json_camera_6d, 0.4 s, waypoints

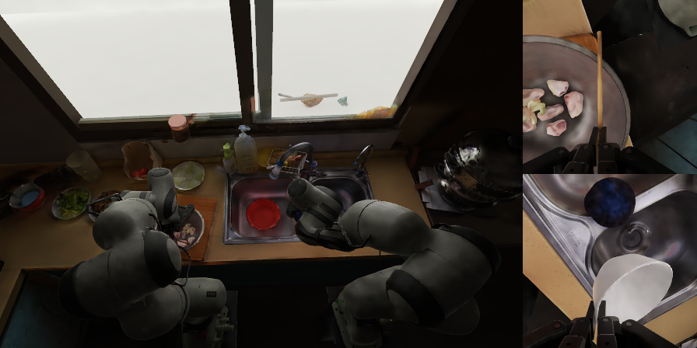R 258 189 1154, 41 41 82, 37 -89 26, 6. L -378 263 1148, -8 79 61, -31 57 -77, 4. Camera 1235, -2 -54 -84
{"right": {"position": [0.258, 0.189, 1.154], "rotation": [-0.835, -0.193, 0.516, 0.366, -0.894, 0.259], "gripper": 0.006}, "left": {"position": [-0.378, 0.263, 1.148], "rotation": [0.948, 0.250, -0.195, -0.307, 0.566, -0.765], "gripper": 0.004}}

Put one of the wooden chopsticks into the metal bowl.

{"right": {"position": [0.405, 0.180, 1.195], "rotation": [-0.744, -0.238, 0.624, 0.421, -0.893, 0.162], "gripper": 0.000}, "left": {"position": [-0.378, 0.263, 1.148], "rotation": [0.948, 0.250, -0.196, -0.307, 0.566, -0.765], "gripper": 0.000}}
